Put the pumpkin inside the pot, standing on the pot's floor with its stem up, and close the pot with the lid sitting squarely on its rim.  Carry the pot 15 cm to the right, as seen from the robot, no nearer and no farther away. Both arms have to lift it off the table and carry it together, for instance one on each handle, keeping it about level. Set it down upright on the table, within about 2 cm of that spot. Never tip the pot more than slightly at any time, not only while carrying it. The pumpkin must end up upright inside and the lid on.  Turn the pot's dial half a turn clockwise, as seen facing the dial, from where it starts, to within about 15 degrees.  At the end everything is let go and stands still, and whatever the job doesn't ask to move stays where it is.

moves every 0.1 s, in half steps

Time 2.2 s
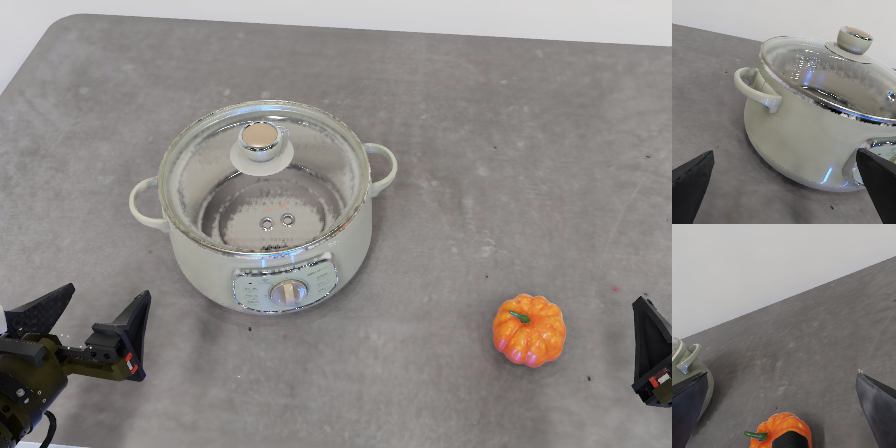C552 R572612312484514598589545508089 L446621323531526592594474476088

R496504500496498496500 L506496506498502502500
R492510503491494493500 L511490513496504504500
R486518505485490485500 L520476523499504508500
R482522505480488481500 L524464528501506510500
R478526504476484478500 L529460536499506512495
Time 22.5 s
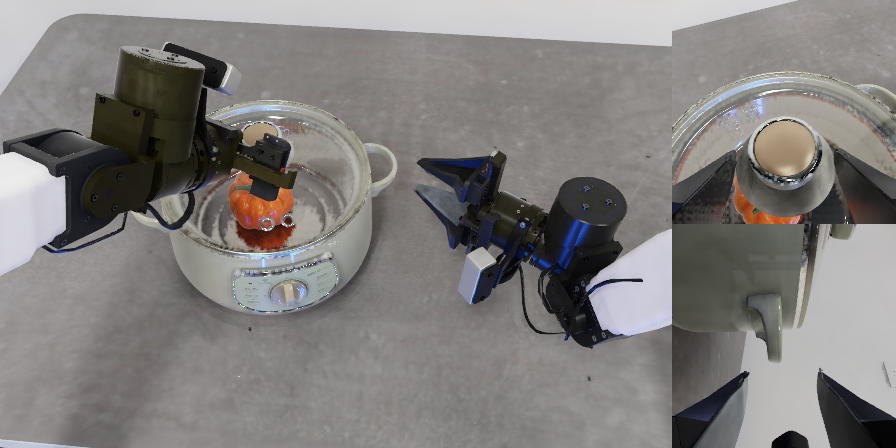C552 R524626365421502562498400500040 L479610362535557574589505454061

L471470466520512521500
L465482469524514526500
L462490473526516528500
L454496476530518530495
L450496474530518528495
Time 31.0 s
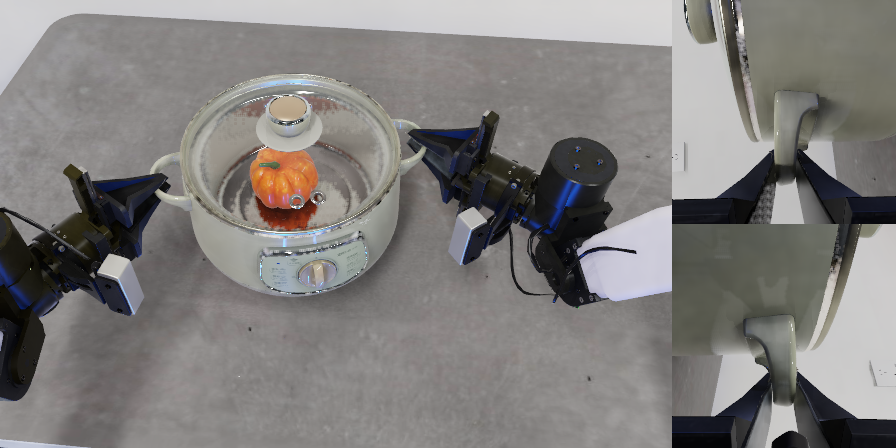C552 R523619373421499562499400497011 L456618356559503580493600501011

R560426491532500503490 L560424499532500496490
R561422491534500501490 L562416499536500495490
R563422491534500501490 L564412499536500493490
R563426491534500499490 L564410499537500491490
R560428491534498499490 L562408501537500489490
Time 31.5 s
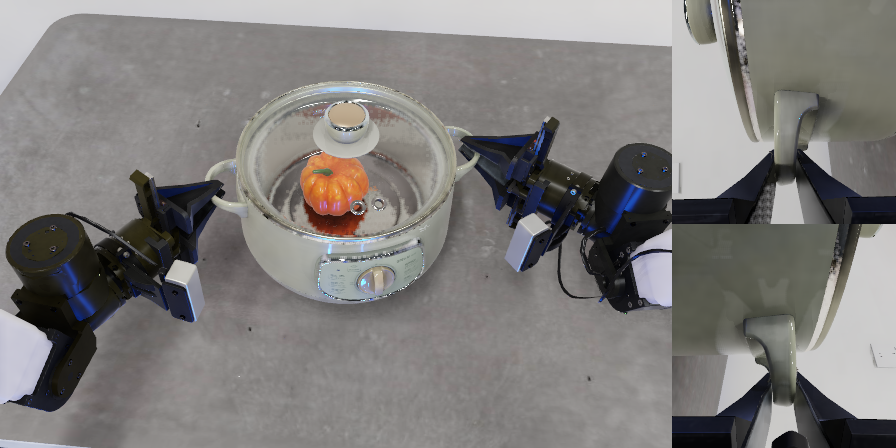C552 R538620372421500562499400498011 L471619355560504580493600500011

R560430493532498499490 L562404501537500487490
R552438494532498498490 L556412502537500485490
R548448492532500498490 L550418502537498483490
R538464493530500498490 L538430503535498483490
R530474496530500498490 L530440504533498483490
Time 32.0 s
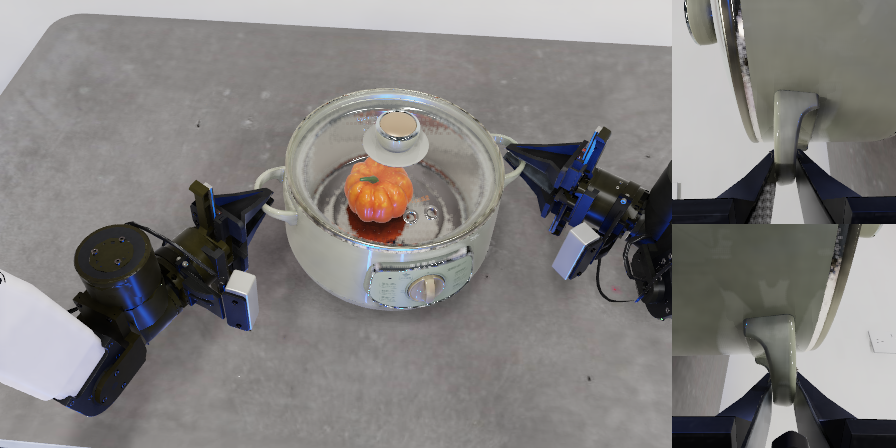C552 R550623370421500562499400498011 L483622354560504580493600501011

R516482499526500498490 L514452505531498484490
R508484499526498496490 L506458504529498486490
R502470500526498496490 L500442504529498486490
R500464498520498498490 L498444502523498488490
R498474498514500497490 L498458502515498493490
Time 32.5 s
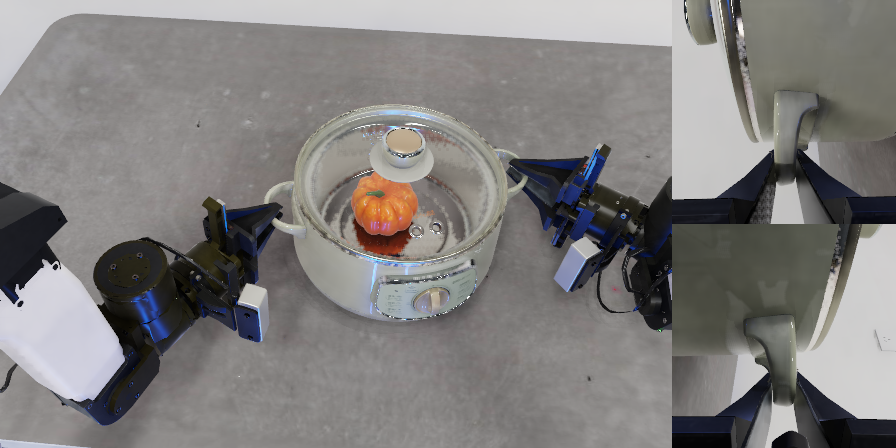C552 R552627370421500562499400498011 L484627354560504580494600500011

R500480498510500497490 L498466500511498493490
R500486498506500498490 L498474500508498495490
R500488498504498498490 L498480500506498498490
R500492498 L498486500504498498490
R500496498502500500490 L496490500502498498490
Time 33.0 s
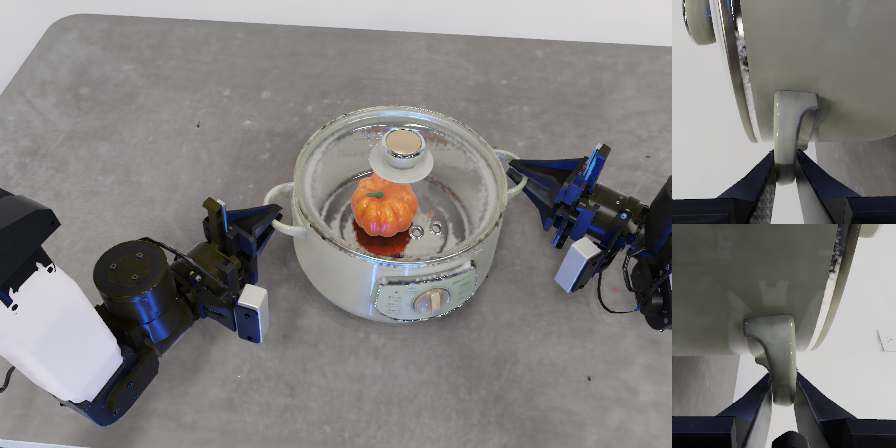C552 R552627370421501562498400499011 L484627353560505580493600499011

R500496498 L496494500
R500500498500500500490 L496500500500498500490
R500504498496498500490 L496504500496498500490
R500504498 L496504500
R500504498 L496504500
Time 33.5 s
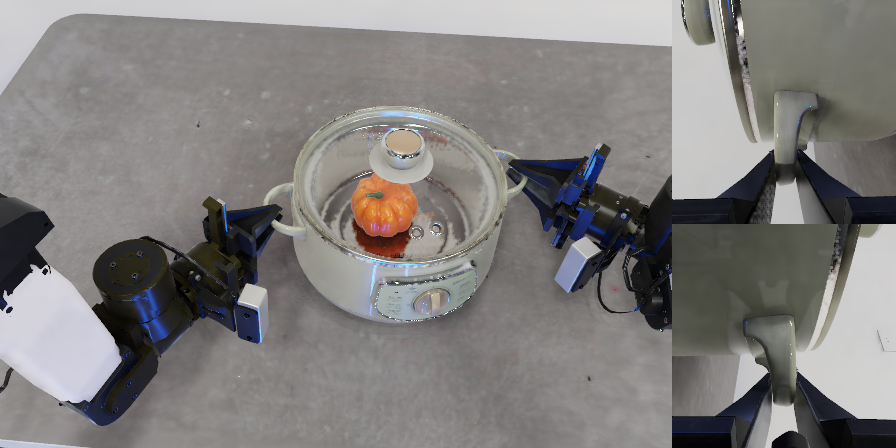C552 R552627370421501562498400499011 L484627353560506580493600498011

L496504500
R500504498498500500525 L496504500498498500525
R500502498498500500525 L496504500498498500525
R500502498498500500519 L498502502500498500519
L498494504
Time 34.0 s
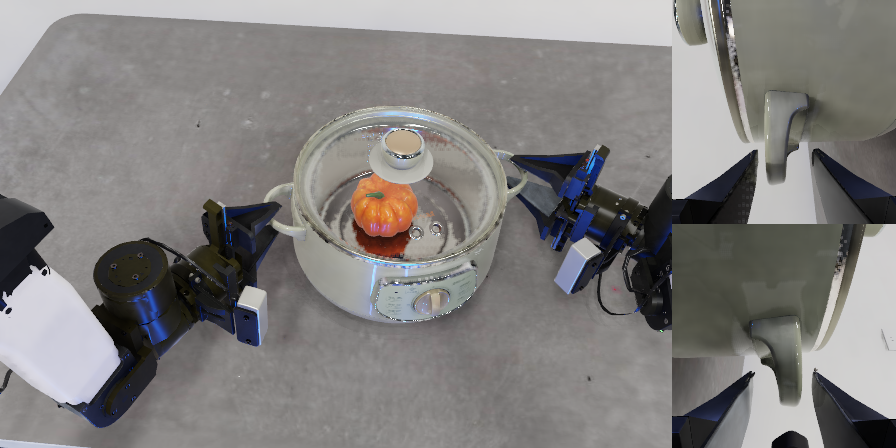C552 R552628370421502562498400501034 L484628353560508580492600496034

L498492504
R500496500 L498492504
R500496500 L498492502
L498492504
L498492504
L498492504
L498492504
L498494504
L500492502
L500494502
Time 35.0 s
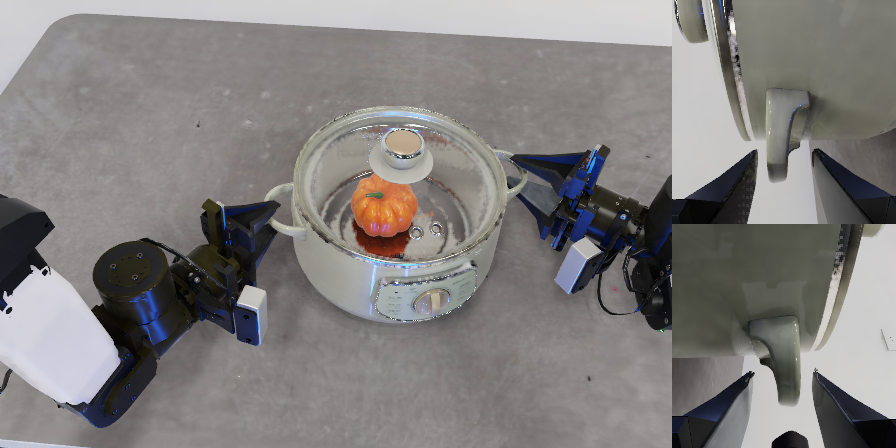C552 R552628370421502562498400501035 L484628353559508580492600496034

L500496502
L500496502
L500496502
L500496502
L500496502
L500496502
L500496502
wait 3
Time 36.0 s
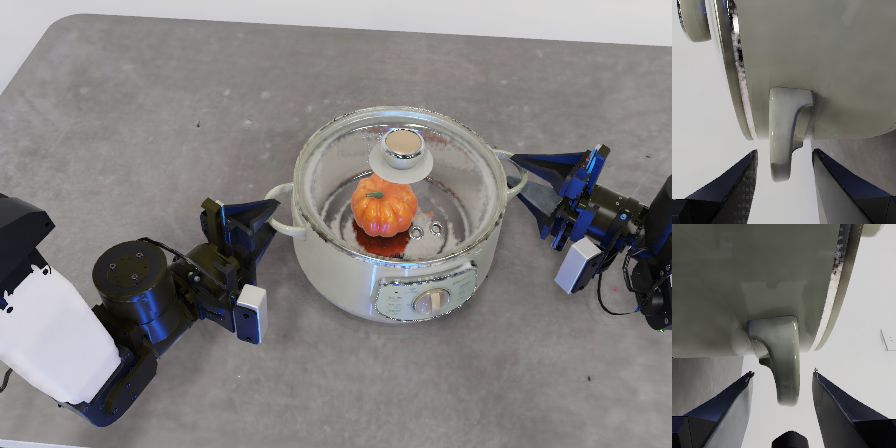C552 R552628370421502562498400501035 L484628353559507580493600497034

R515500487504502494500 L489498483
R530500476505502490500 L475496466
R532498469509502481500 L459484461
R521500464512502475500 L449470462
R510502471510502477500 L462478471
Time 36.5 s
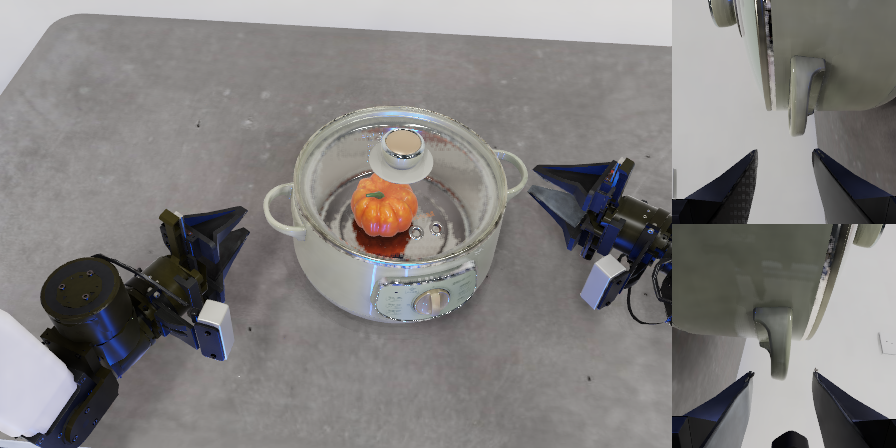C552 R558626364424507564487401495035 L475623347558505581494600499034

R503502468512504473500 L470486478
R501500460515506467500 L469486484
R496496450517508461500 L481492489
R489498443517508459500 L497506492496504502500
R486498443519506458500 L504510494
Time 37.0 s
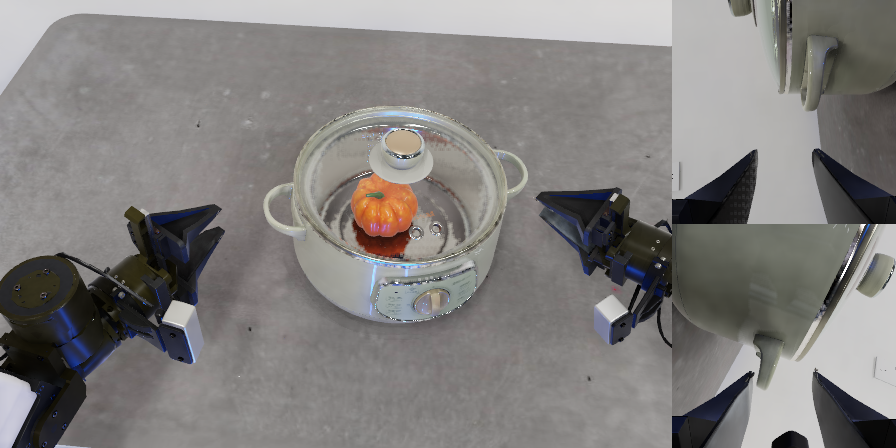C552 R557624352430518569461409485035 L470620345558505581494600498034

R486498445519506458500 L502506496
R484500451519508458500 L502504496
R482502455517508459500 L502502496
R483504457517508457500 L504502496
R481504459517508457500 L504500496
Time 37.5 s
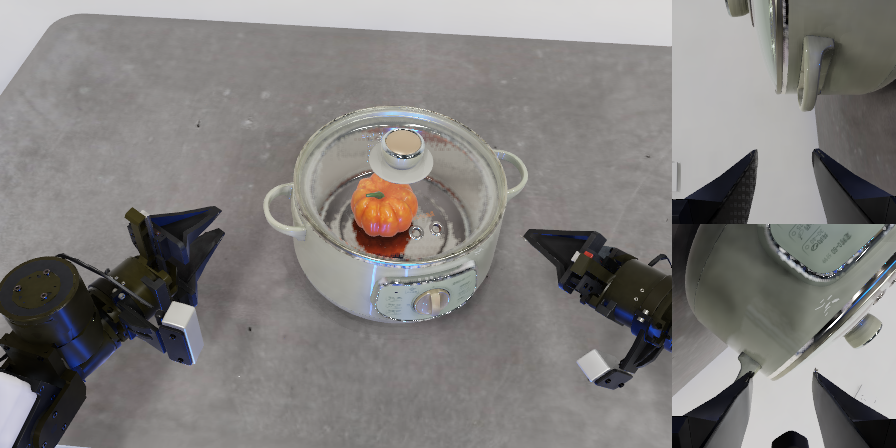C552 R552622339441527576434429475035 L470620345559506581494600497034

R477508458517510459500 L504502496
R474510456519510458500 L502502496
R471510458519510458496 L502502498
R469510460519510458500 L502502498
R467512462519510458500 L502502496
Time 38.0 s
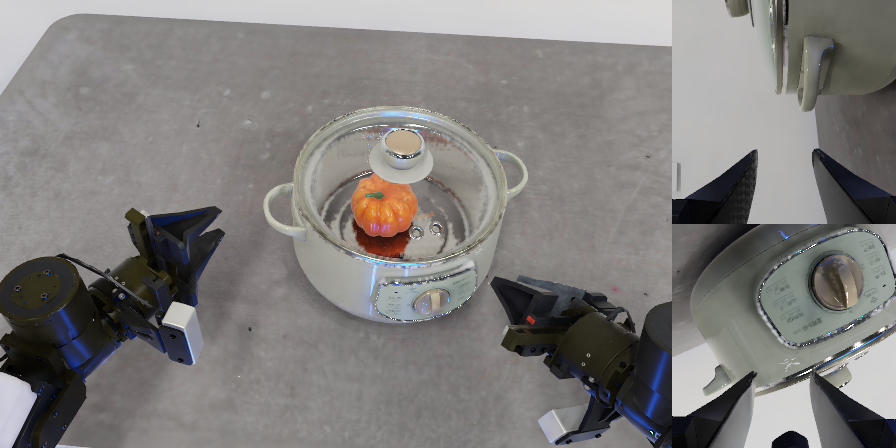C552 R542625328454533583415456471032 L470620345559506581494600497034

R465512465521512458500 L502502496
R467510468521512460500 L502502496
R474504476519512464500 L504500496
R481500483516508473500 L504500498
R483498487514508479500 L502502498
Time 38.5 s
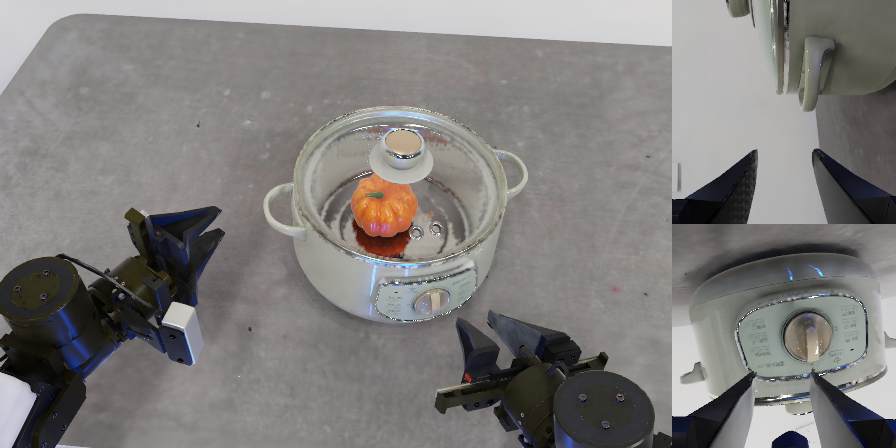C552 R534628320468534589405484472031 L470620345559506581494600498034

R483496487513506483500 L502502498
R485496489511506485500 L502502498
R489494493509504489500 L504502496
R492494495509504489500 L504502496
R489494493507502491500 L504502498
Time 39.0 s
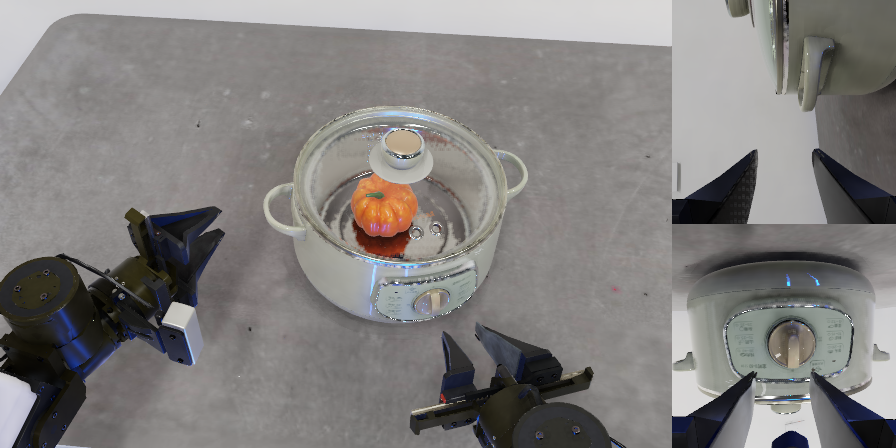C552 R531629317474531591404495474031 L470620345559506581494600497034

R489496493507502489500
R489496493507502489500 L502502498
R494496496506502494500
R496494500
R498494500 L502500496
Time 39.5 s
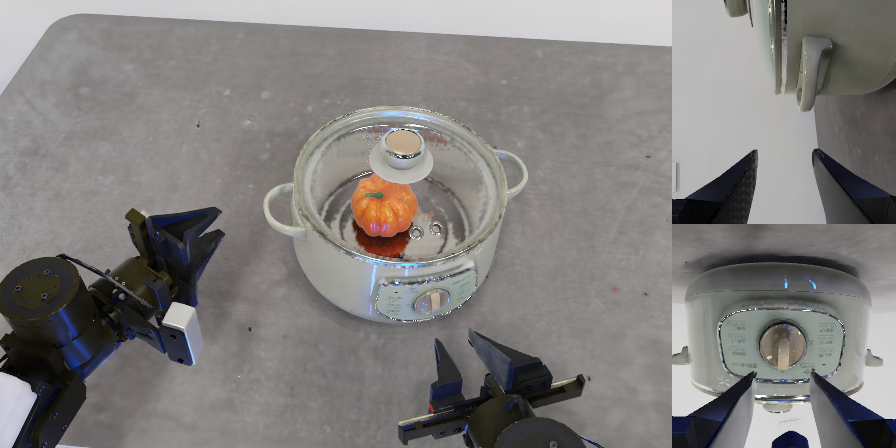C552 R529629316476530592403501475031 L470621345559506581493600497034

R498494500 L502500496
R500494502 L502500498
R500494502
R500494502
R500494500
R500494502
R500496502
R500496500
R498496500
R500496500
R500496502
R500496502
R500496500
R500496500
R500496502
R500496502
R500496500
R500496500
R500496500
R500496500
R500496500
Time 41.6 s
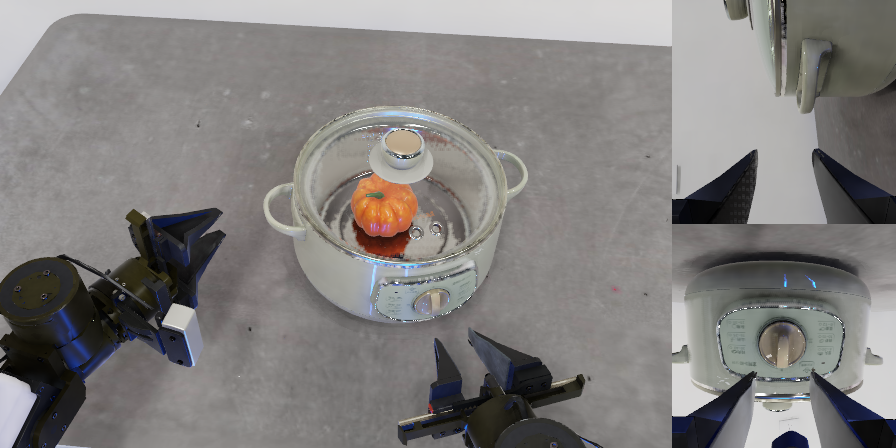C552 R529629316476530592403501475031 L470621344559506580493600497034

hold
hold
hold
hold
R495510514504502500500
R492518527508504501500
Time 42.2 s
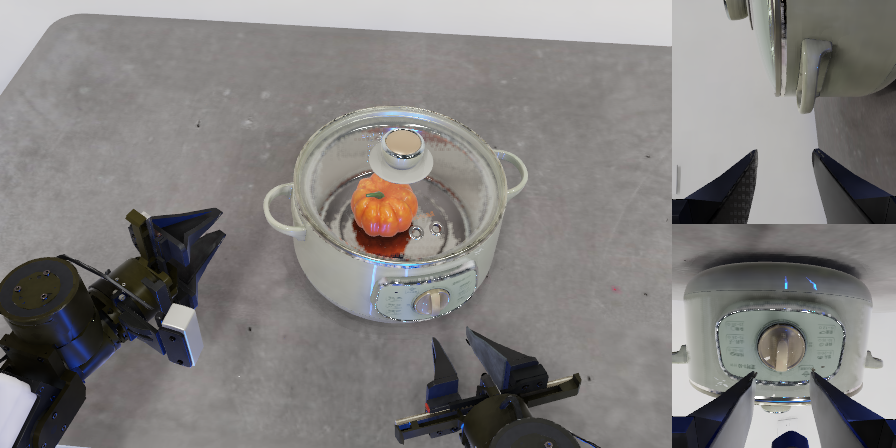C552 R529631317477529593403503476031 L470621344559506580493600497034

R492512523508504503500
R492502521511502507494
R494502523508502505494
R494502521508500503500
R493502517508500503500
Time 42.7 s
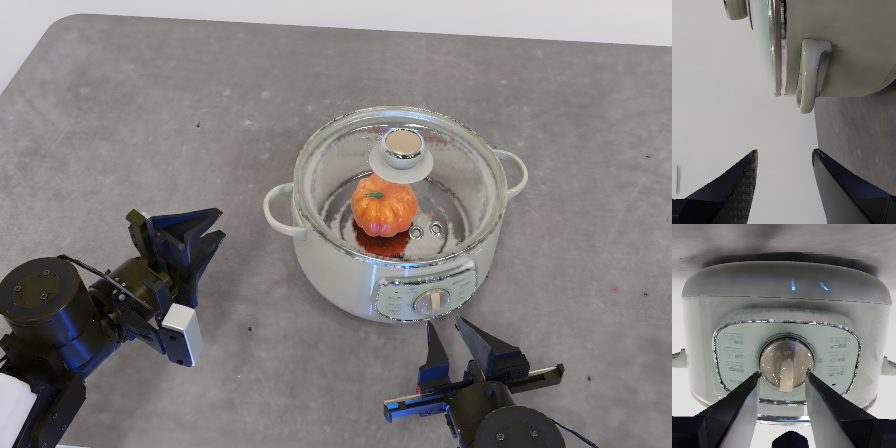C552 R528633322480522595402502479026 L470621344559506580493600497034

R495502510506498504500
R497500510506498504500
R497502512506498502500
R495502514508498501500
R495500512506498504500
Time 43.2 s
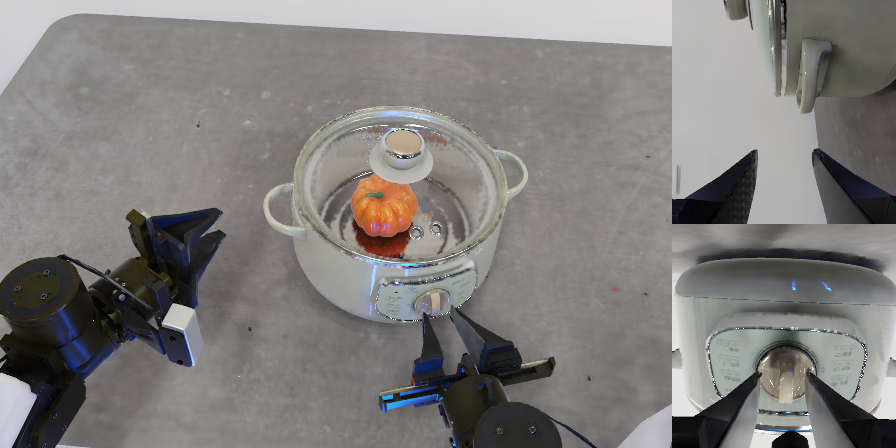C552 R527634325480517597402502480026 L470621344559506580493600497034

R496498506504498502474
R498500500502498500474
R504502500500500500487
R504502500500500500487
R504502500500500500487
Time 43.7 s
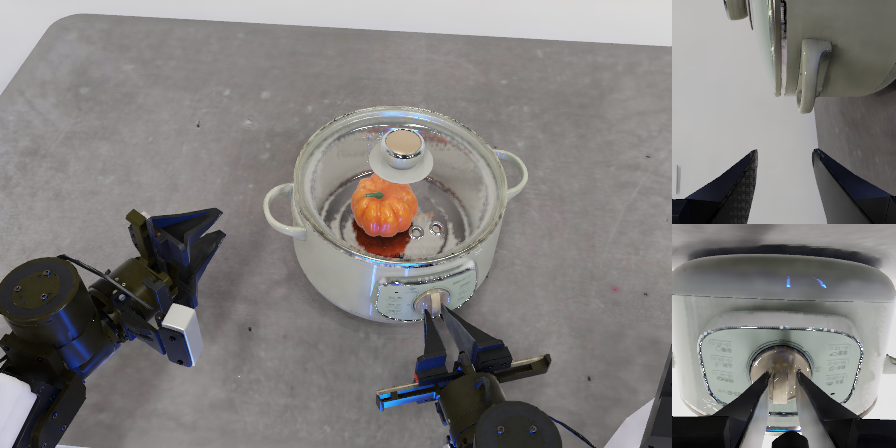C552 R526634326478516596402502478014 L470621344559506580493600497034

R504502500494504527490
R504502500488508553490
R504502500481514588490
R504502500477518610490
R504502500473520622490
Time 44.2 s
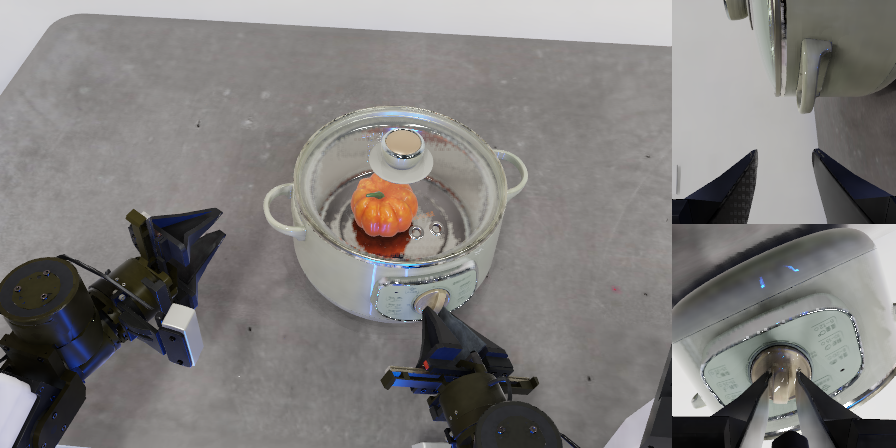C552 R526634326478515596415448489014 L470621344559506580493600497034

R504502500472520627490
R504502500472520627490
R504502500472520627490
R504502500472520629490
R504502500472522629490
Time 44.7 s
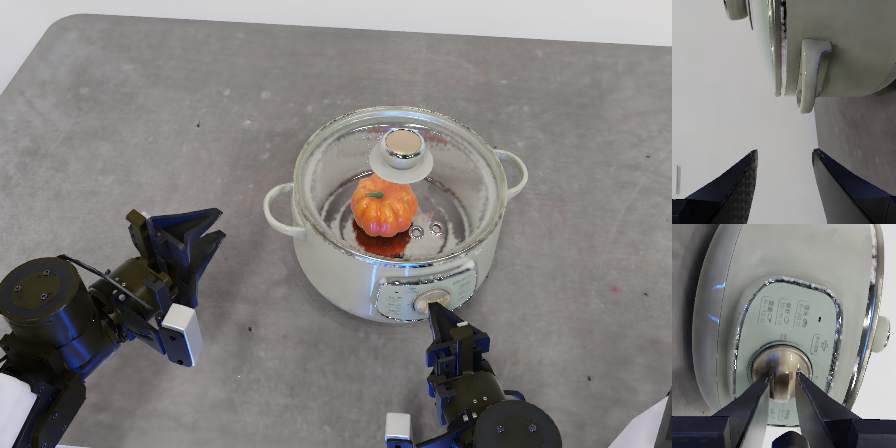C552 R526635325478515596495401514014 L470621344559506580493600497034

R502502500472522629490
R504502502474520626490
R502502502474520628490
R502502500474520628490
R502502500473518620490
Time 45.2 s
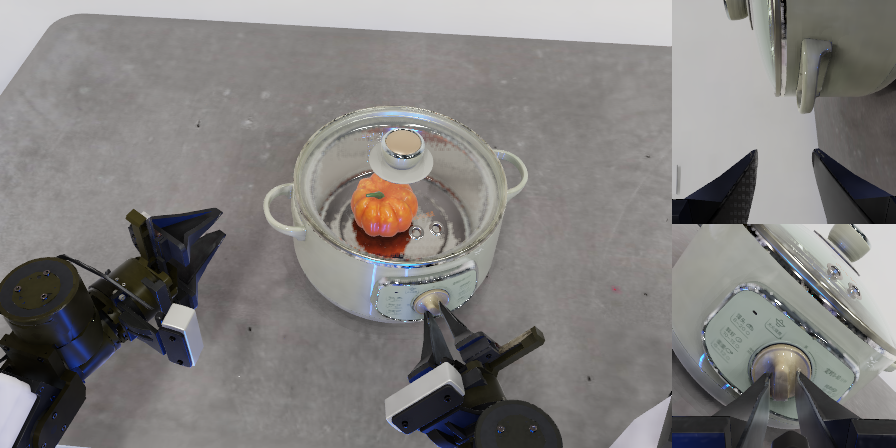C552 R525635325479514597579445525014 L470621344559506580493600497034

R502502502475518612490
R502502502481514590490
R502502502486512571490
R502500500491506541490
R502502500495502518490
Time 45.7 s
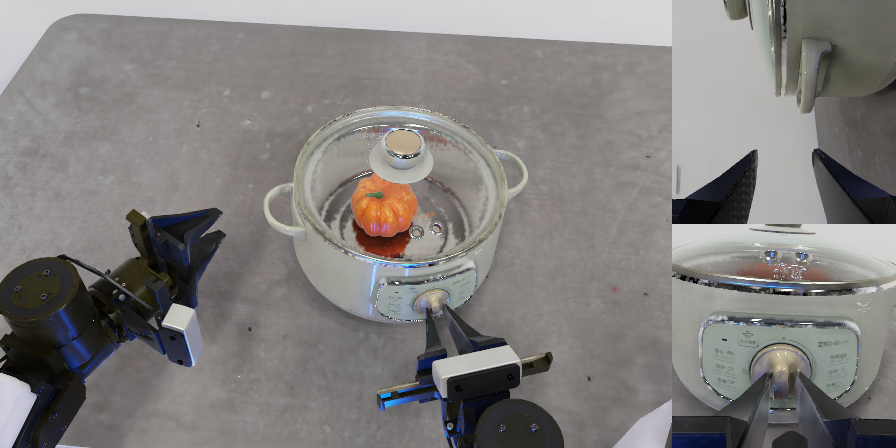C552 R525635325479515597598497521014 L470621344559506580493600497034

R502502502498502506516
R502502502500500504516
R502502502500500502513
hold
hold
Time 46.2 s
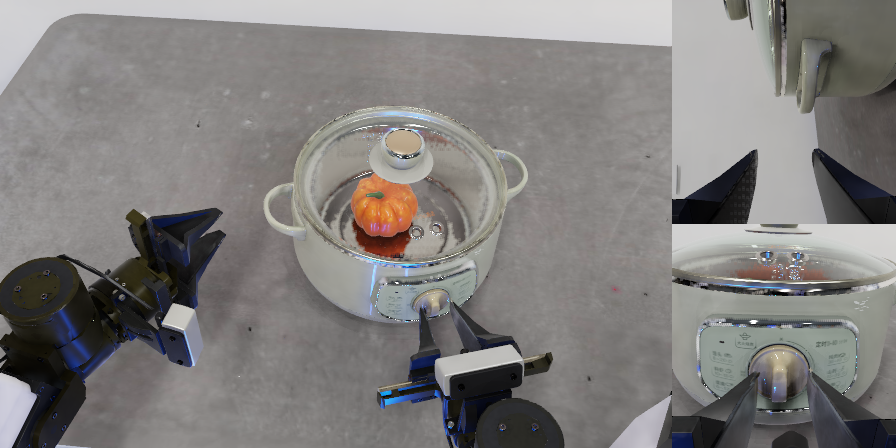C552 R525635325480514597598499520028 L470621344559506580493600497034

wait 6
R505496484492500499500
R507490467484500497500
R522480450479500494509
R540474443475502490509
R542478453479504488511
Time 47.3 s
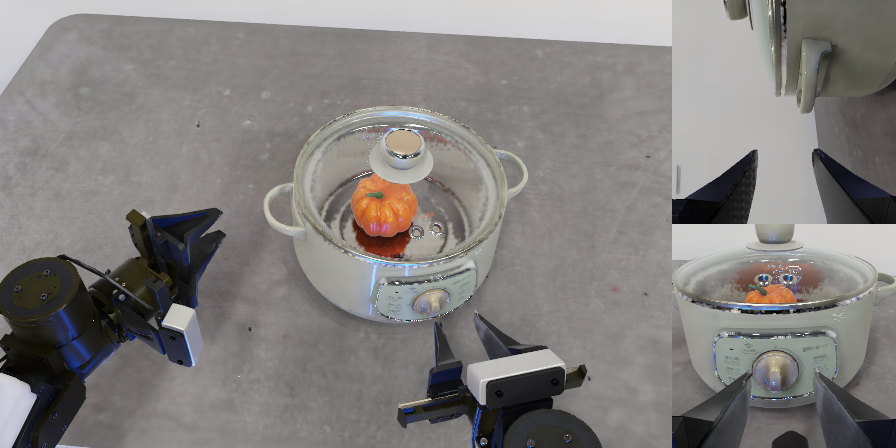C552 R529626316478524594597503522038 L470621344559506580493600497034

R539490463481504485507
R524500478489502491500
R513504491496502494500
R506502498
R502496500
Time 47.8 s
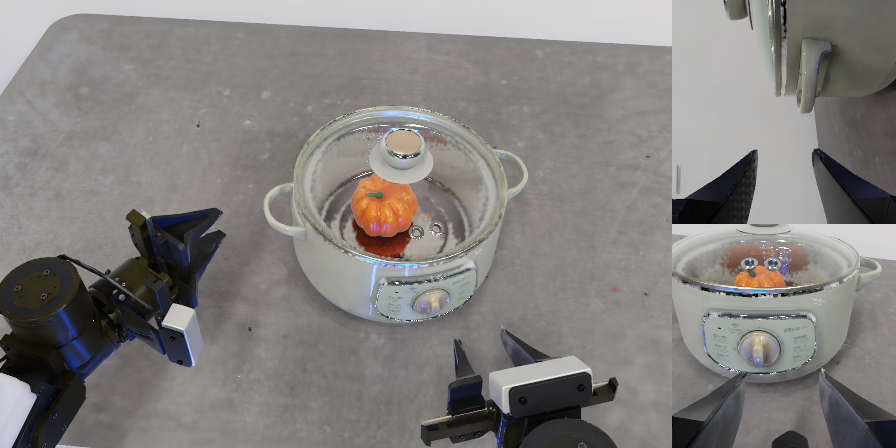C552 R533626312480532593598500521043 L470621344559506580493600497034

R502496502
R502496502
R502494502
R502494500
R502496500
R500496502
R500494502
R502494502
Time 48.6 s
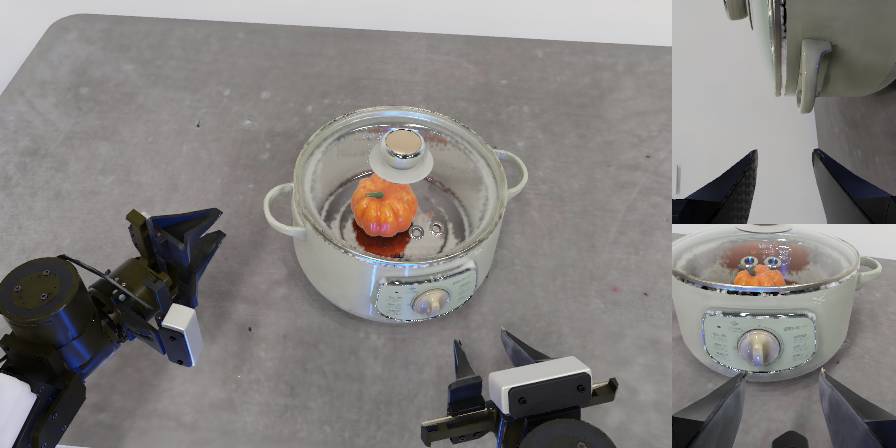C552 R533627312480532593598500522043 L470621344559506580493600497034

R502494502
R500494502
R502494502
R502494502
R500494502
R500494502
R502494502
R502494502
R500494502
R500494502
R502494502
R502494502
R502494502
R502494502
R500494502
R500496502
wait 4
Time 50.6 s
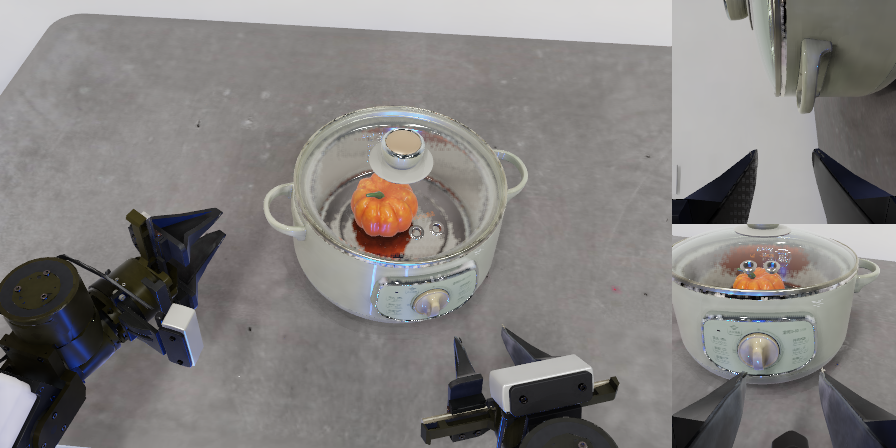C552 R533626313480532593598500521043 L470621344559506580493600497034

hold
hold
hold
hold
hold
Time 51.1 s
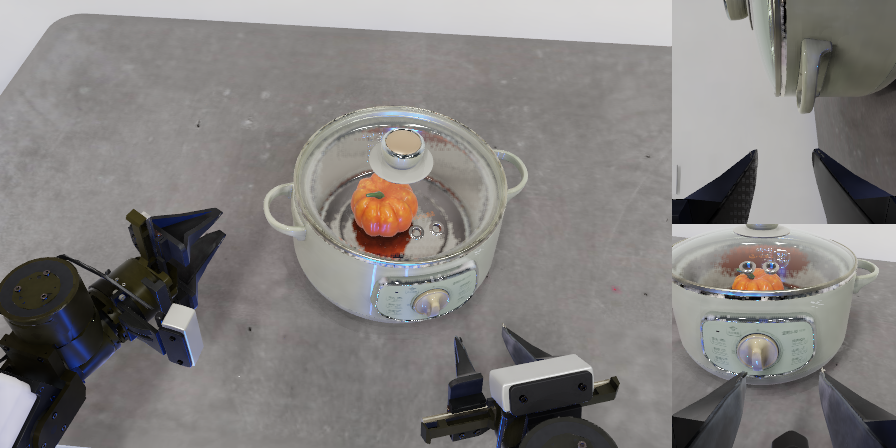C552 R533626313480531593598500521043 L470621344559506580493600497034

done
